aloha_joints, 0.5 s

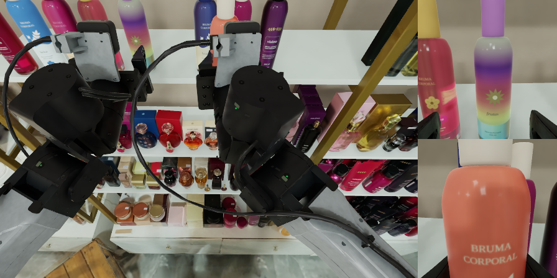R joints 41 82 91 -1 35 -6, 386 -46 411, 99 8 12, 8 -100 3, 45. L joints -25 76 84 2 -26 4, 407 140 405, 99 2 15, 2 -100 0, 71. Camera 43 -21 616, 62 0 -78, 1 -100 0
[-0.441, 1.335, 1.461, 0.035, -0.454, 0.074, 0.72, 0.708, 1.434, 1.591, -0.010, 0.619, -0.112, 0.46]

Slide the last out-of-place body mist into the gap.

[-0.056, 1.133, 1.336, -0.066, -0.065, 0.018, 1.00, 0.903, 1.823, 2.007, 0.046, 0.886, -0.195, 0.35]
